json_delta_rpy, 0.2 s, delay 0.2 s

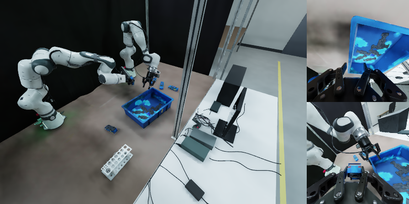R 390 152 307, 1 90 -44, 87 -22 -43, 49. L 495 245 188, 2 -58 -81, 100 5 -1, 62. Camera 1220 -664 1020, -43 61 -67, 82 58 0

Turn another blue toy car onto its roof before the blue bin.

{"right": {"position": {"x": -7.2, "y": -5.8, "z": -0.2}, "rotation": {"roll": -3.3, "pitch": 15.2, "yaw": -11.1}, "grip": 0.10}, "left": {"position": {"x": 43.2, "y": 0.9, "z": -37.3}, "rotation": {"roll": 11.3, "pitch": 0.2, "yaw": 0.5}}}
